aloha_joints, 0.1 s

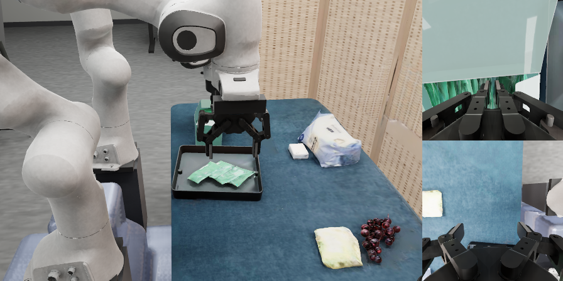R joints -1 -40 1 -154 1 114 45, 330 -251 303, 0 1 -100, -100 2 0, 85. L joints 26 -6 -11 -162 3 158 -19, 361 353 99, 2 5 -100, -24 -97 -5, 8. Camera 225 -927 722, 8 87 -49, 100 -9 -1
[0.455, -0.108, -0.199, -2.831, 0.059, 2.755, -0.331, 0.09, -0.020, -0.700, 0.013, -2.691, 0.018, 1.983, 0.789, 1.00]

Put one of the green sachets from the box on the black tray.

[0.452, -0.122, -0.200, -2.831, 0.050, 2.742, -0.325, 0.00, -0.020, -0.700, 0.013, -2.691, 0.018, 1.983, 0.789, 1.00]
